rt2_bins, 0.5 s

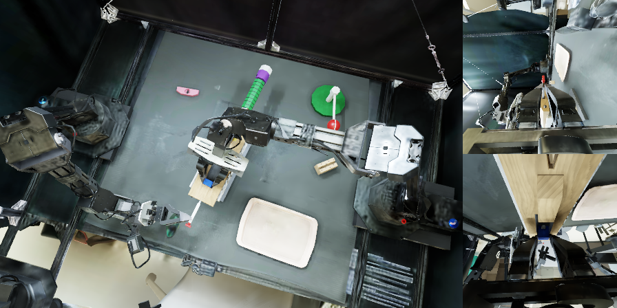R -91 53 144, -51 12 -85, -17 -98 -3, 23. L -200 82 118, 6 -100 0, 0 0 -100, 4. Camera -204 -40 936, 24 7 -97, 26 -97 0

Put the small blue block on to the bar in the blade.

0 128 128 128 128 128 128 255 132 127 128 128 128 128 255
